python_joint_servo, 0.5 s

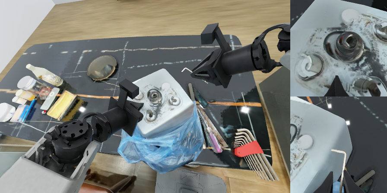R joints -27 -24 54 94 -24 -46 25, 528 111 240, 21 69 -70, 91 -40 -13, 13. L joints -31 31 3 -117 12 34 23, 412 273 209, 64 -37 -67, -51 -86 -1, 0. Camera 290 176 556, 40 23 -89, 16 -97 -18
right.servo_j([-0.465, -0.421, 0.937, 1.634, -0.427, -0.796, 0.432])
right.gripper.move(0.013)
left.servo_j([-0.540, 0.537, 0.061, -2.045, 0.215, 0.597, 0.398])
left.gripper.move(0.000)

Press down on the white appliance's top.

right.servo_j([-0.762, -0.289, 1.223, 1.462, -0.374, -0.781, 0.673])
right.gripper.move(0.010)
left.servo_j([-0.539, 0.547, 0.055, -2.039, 0.220, 0.588, 0.392])
